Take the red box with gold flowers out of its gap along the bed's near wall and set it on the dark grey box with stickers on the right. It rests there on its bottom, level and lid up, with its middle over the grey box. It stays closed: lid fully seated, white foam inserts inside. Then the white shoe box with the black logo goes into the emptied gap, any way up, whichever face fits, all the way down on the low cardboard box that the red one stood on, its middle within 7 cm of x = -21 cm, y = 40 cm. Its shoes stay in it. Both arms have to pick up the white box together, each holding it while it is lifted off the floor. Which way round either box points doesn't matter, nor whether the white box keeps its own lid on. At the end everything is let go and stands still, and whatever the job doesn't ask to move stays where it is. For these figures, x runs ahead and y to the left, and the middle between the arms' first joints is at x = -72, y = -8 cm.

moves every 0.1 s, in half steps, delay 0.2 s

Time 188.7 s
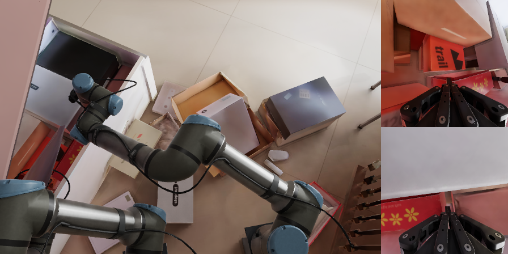C569 R389836382491600498553507584001 L346838312496582558540448576000

R500510500 L504512501495498496500
R498496499 L507500506502502501500
R497492497 L509496511
R492492491 L513496514
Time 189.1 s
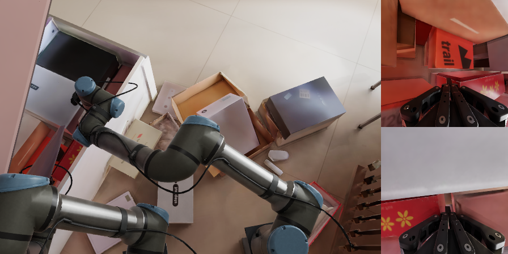C569 R390839382491600497553507585001 L346841311497585553537452579000

R489492487500498500500 L511498513502502499500
R488494484 L510500509
R487494486 L508498509
R487494486 L508500509
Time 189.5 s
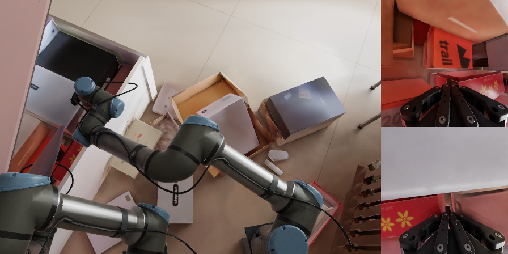C569 R390839382492600498553506584000 L347840312497584554538451579000

R487494486 L508500509
R487494486 L508500509
R487494486 L508500509
R487494486 L508500509
R489494487 L508500509
R491486487498500501500 L505490510508504502500
R494480486497502503500 L505482510513506504500
R498466485495506503500 L502466515524510511500
R500456485494508505500 L501456519530512513500
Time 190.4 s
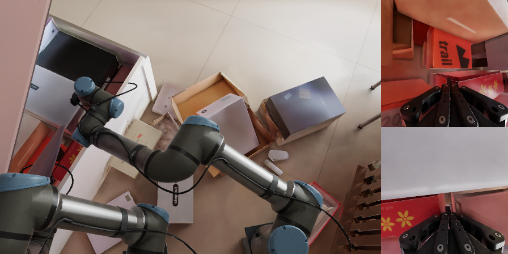C569 R390838382492600498554506584000 L347839313496583556540450577000

R500450485494510505500 L498448520532516518500
R501452484494510507500 L501446519533516516500
R500450485494510507500 L501446519532518518500
R502448486494508507500 L500444521530518517500
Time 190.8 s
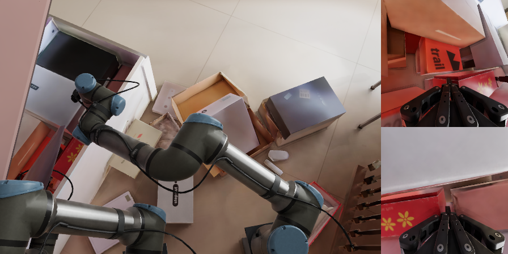C569 R392832381491600496558508581000 L346833314494573568549442566000

R501448488496508505500 L502446521530518519500
R501448488496508505500 L503444520529516521500
R501446488496510505500 L500444521529516523500
R499442487496510507500 L498444522526516524500
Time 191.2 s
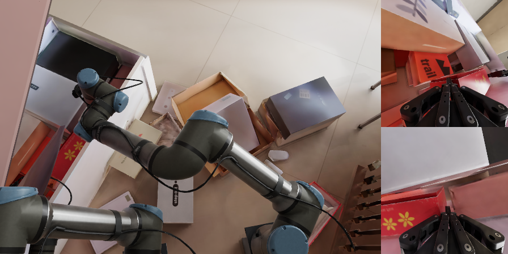C569 R394824381488599495563511577000 L344822317494556582564439547000

R498438491498512506500 L494442527524512526500
R495434494500514506500 L489438532523510528500
R496436501500510506500 L495442530519498526500
R496436505503506505500 L505448526517488526500
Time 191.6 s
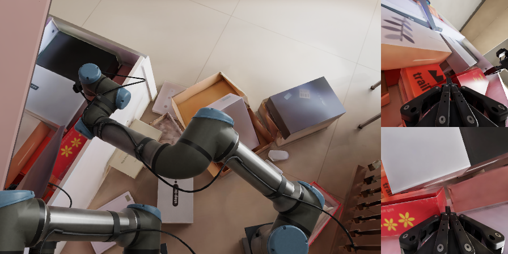C569 R396814381486599495569513571000 L342812320492542590576445533000

R496438505503502505500 L514456517517476521500
R495438503505502506500 L513458512515474519500
R492436493504504507500 L509452505519472514500
R489436487504506507500 L502446501522474511500
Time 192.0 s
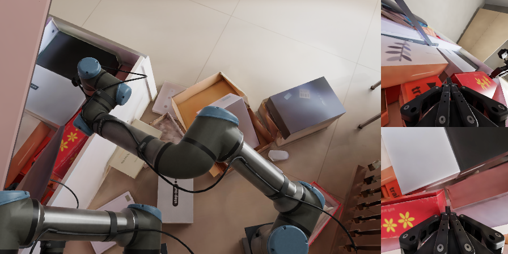C569 R397805383483599498571513569000 L342803323475531592580454538000

R489434487504502509500 L507442496525476501500
R490436491503496511500 L517444492524476495500
R494442505504492514500 L531450501525478486500
R498448514502494513500 L534458512528480483500
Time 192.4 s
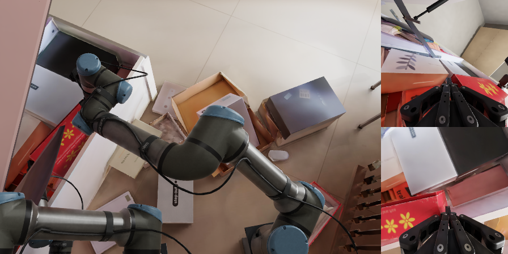C569 R396796383480598501572514567000 L342794322460519590576452544000

R508446538505494512500 L541456539526484481500
R512440553503494511500 L545450555526484481500
R519430570505496512500 L549444575526486481500
R523428573505498512500 L549440581531488480500
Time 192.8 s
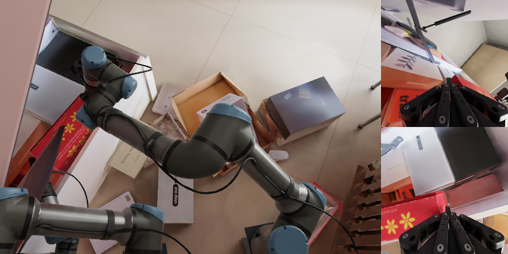C569 R398788388474596503569517570000 L347786324449509586564437545000

R528436575505500510500 L550438587531490480500
R526434574505500512500 L550438587532492482500
R531436572505500512500 L554438586532492484500
R538436571505500512500 L558438588534492485500
